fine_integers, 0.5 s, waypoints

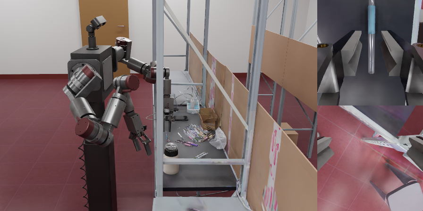R 313 -471 136, 30 -1 -95, 63 -75 21, 82. L 377 5 47, 1 -15 -99, -99 -12 0, 23. Camera 519 -1775 855, -10 93 -34, 99 11 0
31309,-47080,13621,27981,10594,4203,8213,37707,514,4718,22677,-20193,1646,2318

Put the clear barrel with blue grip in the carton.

31301,-47088,13614,27977,10626,4217,8213,37598,852,1899,22578,-20295,1637,2412
